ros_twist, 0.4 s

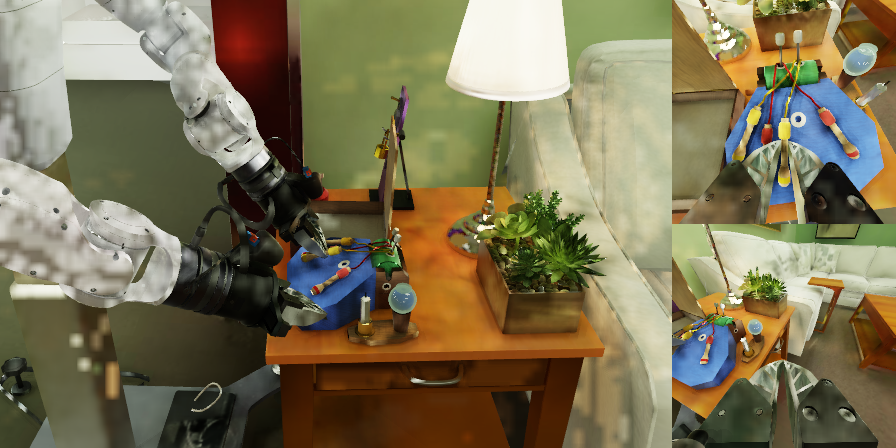R 479 -281 151, 77 36 -53, 42 -91 0, 7. L 473 14 76, 58 0 -82, -6 -100 -4, 7. Camera 527 -976 681, -2 87 -49, 100 3 0

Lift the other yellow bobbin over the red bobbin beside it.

right_twist: {linear: {x: 0.000, y: 0.000, z: 0.000}, angular: {x: 0.00, y: 0.00, z: 0.00}}
right_gripper: {position: 0.007}
left_twist: {linear: {x: 0.005, y: 0.004, z: -0.015}, angular: {x: 0.00, y: 0.00, z: -0.02}}
left_gripper: {position: 0.022}
